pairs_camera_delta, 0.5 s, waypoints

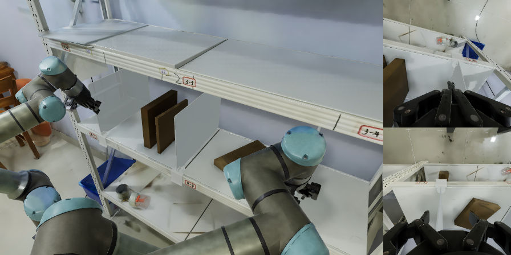R 282 180 699, 24 48 85, -84 -34 43, 88. L -438 -78 1091, 15 44 88, -94 -20 27, 0. Camera 778, 0 -80 -60

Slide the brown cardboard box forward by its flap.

L: position x=-139 y=+46 z=-3 rotation rx=-9.2 ry=-4.4 rz=-10.7 grip=-1
